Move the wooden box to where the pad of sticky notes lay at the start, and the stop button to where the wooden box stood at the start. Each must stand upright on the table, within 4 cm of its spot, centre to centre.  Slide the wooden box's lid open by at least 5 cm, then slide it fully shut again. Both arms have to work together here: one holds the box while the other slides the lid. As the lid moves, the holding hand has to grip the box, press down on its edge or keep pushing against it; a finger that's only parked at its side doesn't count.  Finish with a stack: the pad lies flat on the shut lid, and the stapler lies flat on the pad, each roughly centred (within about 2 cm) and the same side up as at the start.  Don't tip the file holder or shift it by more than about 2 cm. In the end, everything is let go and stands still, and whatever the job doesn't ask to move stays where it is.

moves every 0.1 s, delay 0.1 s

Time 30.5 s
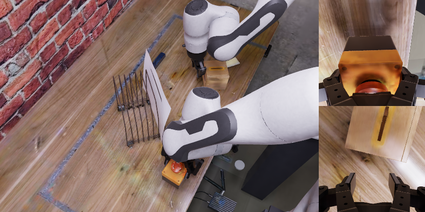C557 R535721440510599507535503406047e620588410 L513727337480594472580500440065e577582298

R510477501497484506460 L523499527500516501490
R511483500497483506460 L523499530500518501490
R508488500497485506460 L520499526500516500490
R508490502497485506465 L518500532500516500490
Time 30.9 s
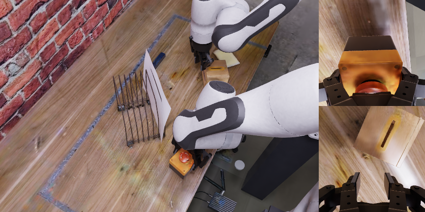C557 R538714440505600503550500413026e627585407 L519727345475594476569500427065e580582299

R508491503497485507474 L515500538500516500490
R508492504497484507483 L513500544500516500490
R509494505498484508491 L504501549499512500490
R509495505498484508500 L495503553499509500490
